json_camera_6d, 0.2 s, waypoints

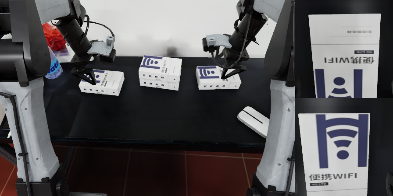R 255 -113 695, -22 58 78, 1 -80 60, 98. L -172 -94 696, 29 61 73, -16 79 -59, 98. Camera 548, -3 -63 -77
{"right": {"position": [0.255, -0.113, 0.695], "rotation": [-0.975, -0.141, -0.174, 0.010, -0.804, 0.595], "gripper": 0.098}, "left": {"position": [-0.172, -0.094, 0.696], "rotation": [0.943, -0.053, -0.330, -0.164, 0.787, -0.595], "gripper": 0.098}}

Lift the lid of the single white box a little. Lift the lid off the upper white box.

{"right": {"position": [0.256, -0.093, 0.702], "rotation": [-0.975, -0.142, -0.173, 0.012, -0.803, 0.595], "gripper": 0.098}, "left": {"position": [-0.172, -0.077, 0.711], "rotation": [0.943, -0.054, -0.329, -0.163, 0.786, -0.596], "gripper": 0.098}}
